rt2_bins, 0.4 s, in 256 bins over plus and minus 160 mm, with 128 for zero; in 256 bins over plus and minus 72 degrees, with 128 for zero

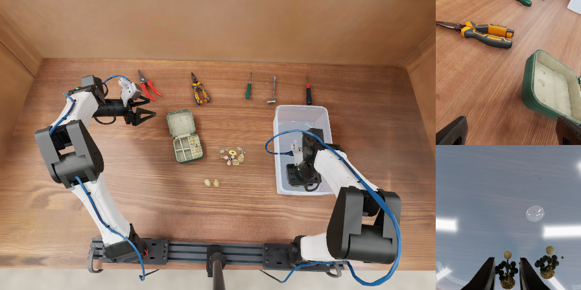R 238 -269 19, -6 0 -100, 6 -100 0, 19. L 471 255 95, 33 -81 -48, -86 -47 19, 68. Camera 31 -4 857, 37 1 -93, 3 -100 0

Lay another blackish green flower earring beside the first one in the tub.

0 128 128 128 128 128 128 211 128 128 128 128 128 128 70
